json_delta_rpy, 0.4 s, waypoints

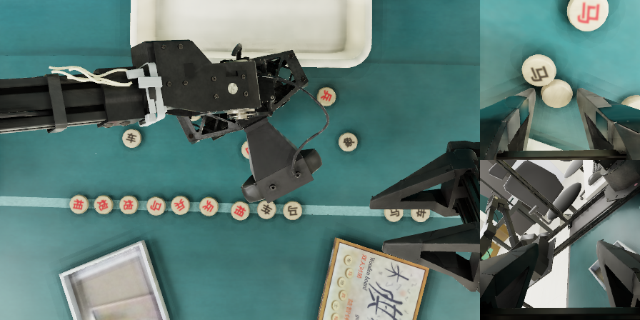R -29 -128 275, -8 100 0, 71 6 -71, 45. L 112 8 13, 8 0 -100, -47 88 -4, 31. Camera -10 2 863, 5 1 -100, 2 -100 -1

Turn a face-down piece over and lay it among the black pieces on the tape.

{"right": {"position": {"x": 0.0, "y": 0.0, "z": -0.1}}, "left": {"position": {"x": 0.1, "y": -0.2, "z": 0.0}, "grip": 0.18}}
